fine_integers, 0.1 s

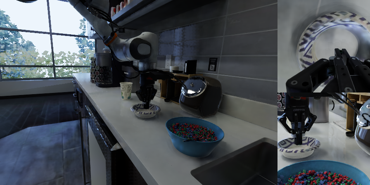R 631 -150 47, -2 -1 -100, -95 32 1, 8. Camera -10 -441 275, 86 45 -22, 47 -88 3
63077,-15005,4664,18197,-25379,-71,809

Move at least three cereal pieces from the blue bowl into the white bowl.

63337,-14651,3667,18452,-25355,19,12
